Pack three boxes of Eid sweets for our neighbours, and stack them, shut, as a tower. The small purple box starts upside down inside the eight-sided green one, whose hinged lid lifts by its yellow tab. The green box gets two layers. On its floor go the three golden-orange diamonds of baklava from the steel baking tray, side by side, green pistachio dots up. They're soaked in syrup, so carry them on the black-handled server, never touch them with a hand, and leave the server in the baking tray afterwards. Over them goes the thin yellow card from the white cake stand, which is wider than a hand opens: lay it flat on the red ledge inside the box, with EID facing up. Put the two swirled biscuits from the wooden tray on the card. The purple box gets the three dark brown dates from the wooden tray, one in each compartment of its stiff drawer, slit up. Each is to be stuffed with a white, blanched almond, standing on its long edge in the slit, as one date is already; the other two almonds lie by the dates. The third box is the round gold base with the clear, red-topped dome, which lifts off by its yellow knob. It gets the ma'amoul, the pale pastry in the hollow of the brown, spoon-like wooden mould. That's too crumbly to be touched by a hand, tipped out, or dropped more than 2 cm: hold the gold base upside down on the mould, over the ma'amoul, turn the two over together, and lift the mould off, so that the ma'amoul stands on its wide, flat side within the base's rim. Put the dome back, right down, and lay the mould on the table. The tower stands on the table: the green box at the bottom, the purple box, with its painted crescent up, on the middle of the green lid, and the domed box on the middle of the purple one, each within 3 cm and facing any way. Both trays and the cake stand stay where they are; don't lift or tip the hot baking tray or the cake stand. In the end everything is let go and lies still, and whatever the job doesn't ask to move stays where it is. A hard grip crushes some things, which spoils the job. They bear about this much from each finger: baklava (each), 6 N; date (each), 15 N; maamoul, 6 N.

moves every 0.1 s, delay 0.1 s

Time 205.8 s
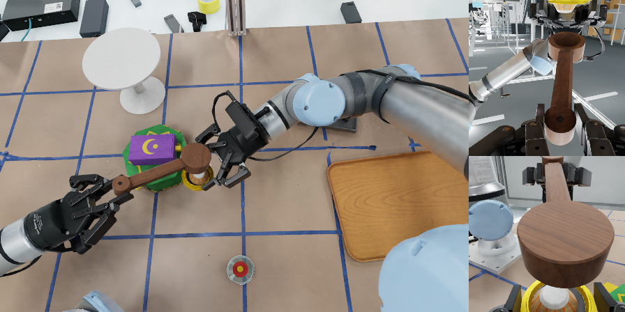C566 R469655305419527449447500585070 L446627291589484542459505591031

R472507531509501485490 L468494480518503514490
R455504538505501492490 L472505483530504523490
R443503543502501497490 L478515487538505530490
R437506544 L484524491544506535490
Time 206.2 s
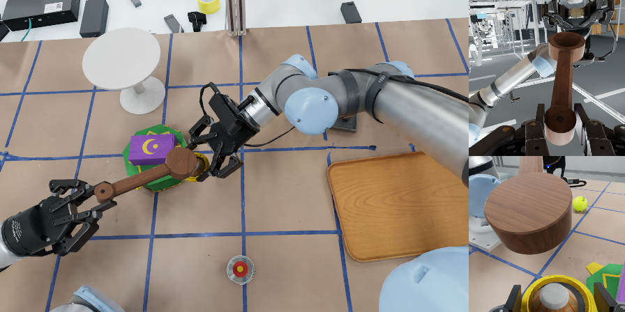C566 R464656312423543453448500585070 L439626287592487538460490591031

R433509544499500502490 L488529494548506537490
R432514544 L490532496550507538490
R432518543499500503490 L491533497551507538490
R441526537 L492534498552508537490
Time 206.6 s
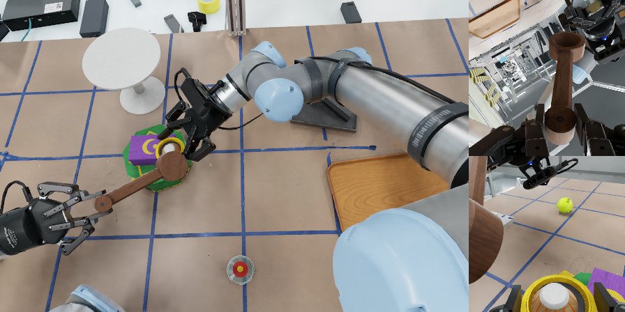C566 R449658323423543453448500585070 L436632285595502532474447580031

R450532532 L492535498552509537490
R465535522 L493536498553511535490
R477537514 L493536498553513533490
R486530508 L493537497554515531490
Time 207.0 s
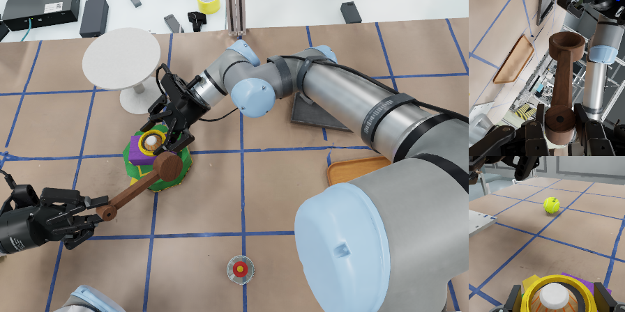C566 R437665331422541453448500585070 L434640285594518530500413550031

R493523504 L493537497554517530490
R496515502 L493538497554519528490
R498509500 L493538497554521527490
R499505500499500501514 L494539497554524525490
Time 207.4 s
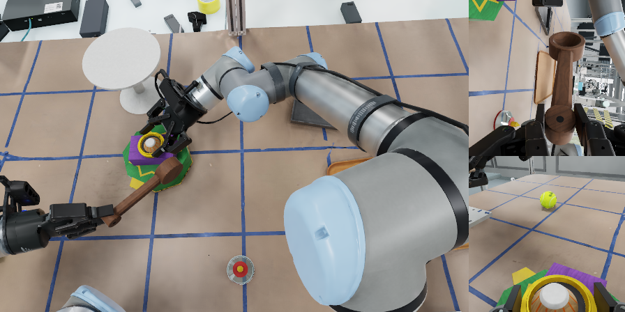C566 R434671332422541453448500585070 L432650284592529527530405500031

R499502500499500501514 L494539498554526524490
R499502500499500500514 L494540498553529523490
R500501500499500500514 L494540498553530522490
R500501500500500500511 L494540497552531521490
